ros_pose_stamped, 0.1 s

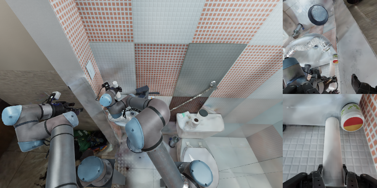R 626 271 163, 86 1 -50, -1 100 1, 42. L 318 440 305, 61 -35 -71, 50 87 0, 75. Camera -78 17 940, 63 2 -78, 3 -100 0
right_pose: {position: {x: 0.6265, y: 0.2711, z: 0.1629}, orientation: {x: -0.001, y: 0.867, z: 0.004, w: 0.498}}
right_gripper: {position: 0.0423}
left_pose: {position: {x: 0.3183, y: 0.4401, z: 0.3046}, orientation: {x: 0.239, y: 0.893, z: -0.098, w: 0.368}}
left_gripper: {position: 0.0747}

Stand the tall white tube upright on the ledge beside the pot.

right_pose: {position: {x: 0.6278, y: 0.2698, z: 0.1615}, orientation: {x: 0.001, y: 0.865, z: 0.007, w: 0.502}}
right_gripper: {position: 0.0024}
left_pose: {position: {x: 0.3182, y: 0.4399, z: 0.3045}, orientation: {x: 0.239, y: 0.893, z: -0.098, w: 0.368}}
left_gripper: {position: 0.0748}
